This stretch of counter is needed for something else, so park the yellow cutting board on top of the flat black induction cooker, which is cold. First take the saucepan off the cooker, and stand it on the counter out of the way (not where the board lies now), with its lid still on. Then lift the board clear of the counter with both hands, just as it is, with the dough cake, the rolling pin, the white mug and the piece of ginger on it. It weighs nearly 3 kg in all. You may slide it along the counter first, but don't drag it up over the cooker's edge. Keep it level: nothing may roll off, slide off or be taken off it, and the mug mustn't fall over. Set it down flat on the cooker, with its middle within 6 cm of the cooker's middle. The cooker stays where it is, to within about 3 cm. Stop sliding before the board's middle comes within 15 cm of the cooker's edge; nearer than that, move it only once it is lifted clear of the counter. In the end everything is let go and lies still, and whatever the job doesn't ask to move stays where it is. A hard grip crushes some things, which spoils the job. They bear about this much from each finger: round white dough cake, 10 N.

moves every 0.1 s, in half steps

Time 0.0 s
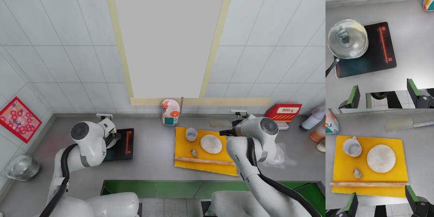C547 R600690373499588548600499504087e590645224 L422692369499589546600500503088e445645221

R499508508 L496506501501500504500
R497516516496502499500 L489510502501502508500
R496534536492504501500 L479524503501502518500
R494546552490504500500 L469532505502502525500
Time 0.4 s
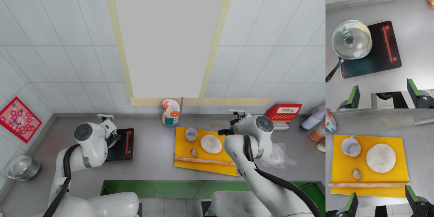C547 R600695378500590544600499502087e590640229 L419694370492588547600508501088e446645222

R495532542494502501500 L477526504503502519500
R494532538494502501500 L477524504503502519492
R494534538492504501500 L475526504502504523492
R492550551490504500500 L469534505502502527493
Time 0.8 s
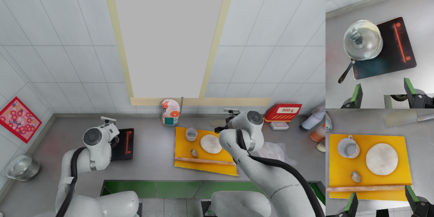C547 R599703386500592539600500500087e591631241 L414700371480585548597524499079e451645222

R492550560490504500500 L469536505504502525500
R494544552491504503500 L468532507504504527500
R494542548491504503500 L470534507502504525500
R494546552492504501500 L468532507502502525492
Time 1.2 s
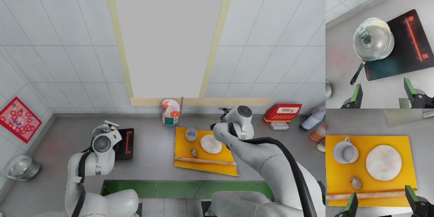C547 R598711395500594534600501498087e591623257 L409706372468580551592539497079e457644224

R493546554490504500500 L468530507504502527492
R492544551490504500500 L472532508504504525494e385480498
R494546552489504502500 L474536510504506527500e366478501
R494546552490506500500 L466542511503506531500e398472520
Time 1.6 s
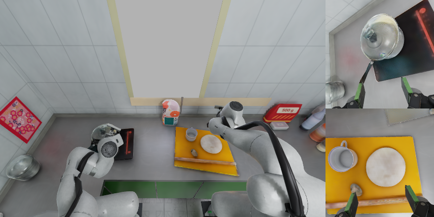C547 R597722406501597525600501494087e591619278 L403712373455573552584555495071e445640226

R492546551492504501500 L460540510505504533500e452464537
R493546554492504501500 L462540510505504531492e495456554
R496546552490504500500 L468538511505504529492e522450566
R494546552490504500500 L470532509504504525494
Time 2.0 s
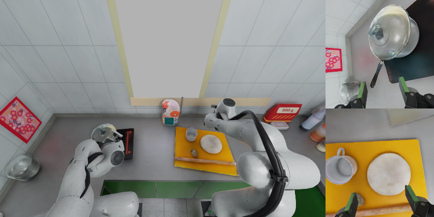C547 R596732416501598519600500491087e590619296 L396720374442560555570572495063e441633235

R492546551489504502500 L470528509504504525500
R494546550489504502500 L472528510504504525500
R494544550489504502500 L472532508504504525500
R493546554490504500500 L474532510504504525492
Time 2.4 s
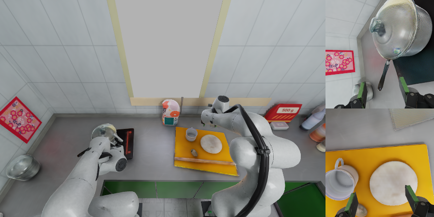C547 R595742426501599512599501489087e590624313 L390726375434548558555583494063e440626247

R492548551490504500500 L472530510504504525492
R494546550490504500500 L474530508502504525494
R494548550490504500500 L474534508502504525500e496472588
R492548549490504500500 L472534508504504525500e498476599
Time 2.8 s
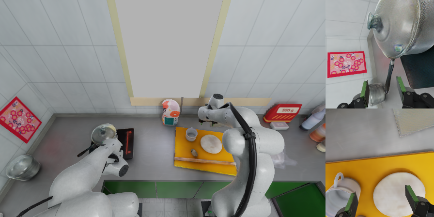C547 R593752436501600505599500486087e590631327 L384732377428534561539592494055e437621262

R492548549492504501500 L474534508504504523500
R495552546494504501500 L472532508504504525492
R498554538496502501500 L472528508504504525492
R499554532496502501500 L476532508502504523493
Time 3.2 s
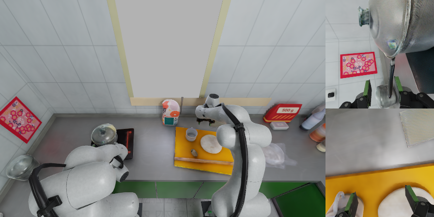C547 R593763444501600501599500484087e589640339 L379738378425520563522598495047e436619283

R498534522 L487522506502504512500
R499526518 L489512506502502511500
R498524514 L487508504502502512500
R500532514 L486518502500502514500
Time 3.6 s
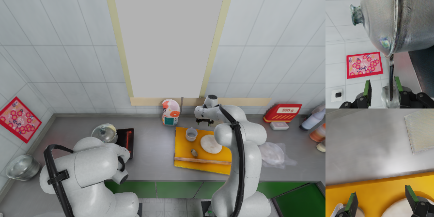C547 R592769447500600500599500484087e589644344 L376741378425512565512599496047e434620297

R500530514 L489520504500502510500
R500518510 L491510505501502506500
R499512508 L493506503501502504500
R499510506 L496504501
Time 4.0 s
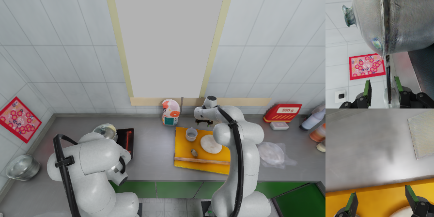C547 R593772449500600500599500483087e589647346 L375743379425509566508600496047e434622305

R499512506 L494506501501500504500
R499512506 L494506501501500506500
R499516508 L494510501501500506500
R499514508 L496510501
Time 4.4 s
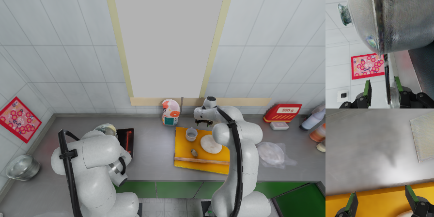C547 R593775450500600500599500483087e589649348 L373745379425505566504600497047e433624311

R499508504 L497504504
hold
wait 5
R498508500 L495504505
R498514498 L489506508
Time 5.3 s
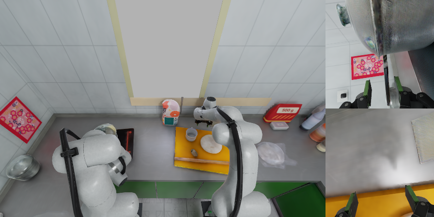C547 R592776450500600500599500483087e589650348 L373745380425505566504600497047e432625313

R499530494 L474514520500500502495
R501538494 L465520529500502502495
R501540494 L462518534500502500492
R500536498 L464510533
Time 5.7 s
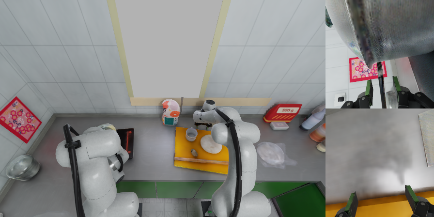C547 R592784449500600500599500483087e589652350 L366749385425505566504600497040e430628319

R499520494 L474500524500500500494
R499510492 L481498517
R500502490 L493502507500500500463
R500500490 L497500504500502500464
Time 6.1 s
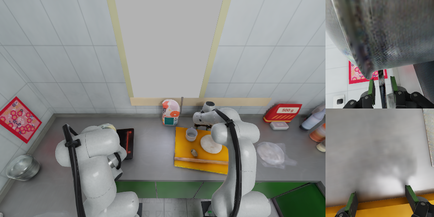C547 R592786447500600500599500483087e589653350 L363749388425504566503600497029e429629320

R501500494 L500492500500500500466
R501498496 L500486500502500500476
L500476498504500501485
L500470498506500501488
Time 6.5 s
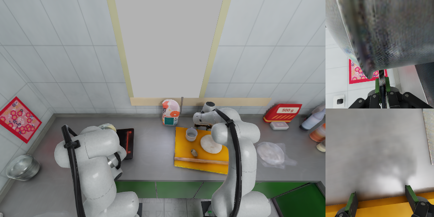C547 R592786447500600500599500483087e589652350 L363747388425504566504600498012e429628319

L500468498506500501488e512488478
L498472500506500501488e511490482
L502476502506502501490
L502474500506500501490
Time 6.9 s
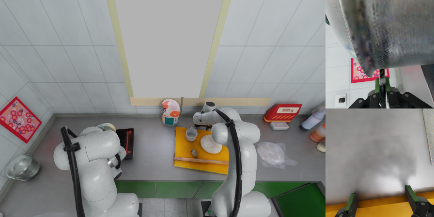C547 R592786447500600500599500483087e589652350 L363744388425503566504600500012e431627317

L500472498508500501490
L500474502506500501490
L498482500
L498488500
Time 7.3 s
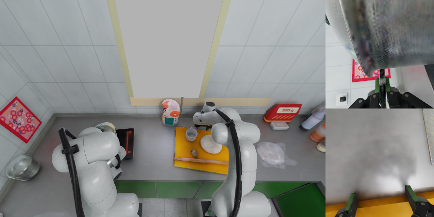C547 R592786447500600500599500483087e589652350 L363742388425502566504600501012e431626315

L500486502
L500488502
L500488502
L500490500
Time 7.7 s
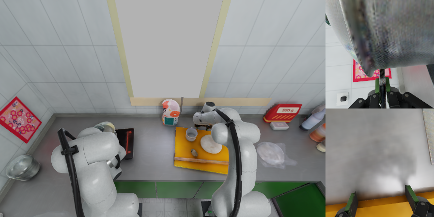C547 R592786447500600500599500483087e589652350 L363741388425501566504600502012e431626314

L500496500
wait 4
R498500498 L497500493502498500490
R499500494 L494500485500494500490
R498500489 L486502461500484500490
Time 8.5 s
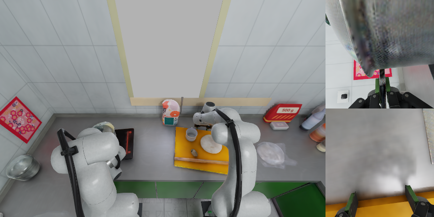C547 R592786447500600501599500483087e589652350 L362741386423501563503600503012e431625313

R495500483 L480500448500478500490
R490502476498498500500 L478498438500474500490
R486502471 L478498434500474500490
R486504473496496499500 L481498442500478500490
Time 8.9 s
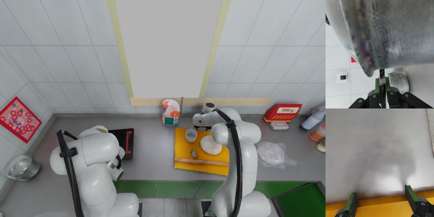C547 R591785444500600501599500484087e588650348 L356741373413501549503600503012e431625312

R484504471 L481498442500478502490
R483504467496494499500 L478498438500474500490
R481504465498494500500 L476498435500474500490
R480504460498494500500 L479498440500476500490
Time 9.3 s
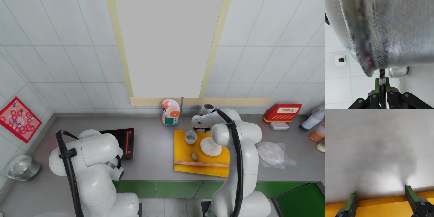C547 R587785440500600501599500488087e587647346 L351741361406501533502600504012e431624311

R480502460 L476498433498474500490
R480504460496494499500 L476498435498474500490
R478504460496494499500 L477500440500474500490
R478504460498494500500 L478502438500472500490
